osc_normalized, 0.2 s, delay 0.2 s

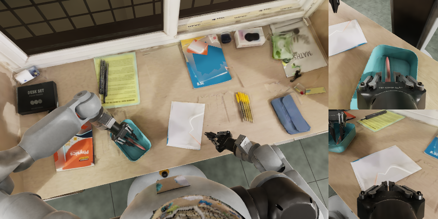R 239 -209 54, 55 45 -71, 63 -77 0, 5. L 277 104 23, -46 -44 -77, -70 72 0, 30. Camera 111 15 1050, 27 -7 -96, -23 -97 1

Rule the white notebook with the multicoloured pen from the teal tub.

[0.000, 0.000, 0.000, 0.000, 0.000, 0.000, 0.92, 0.004, 0.003, -0.026, 0.000, 0.000, 0.000, 0.41]
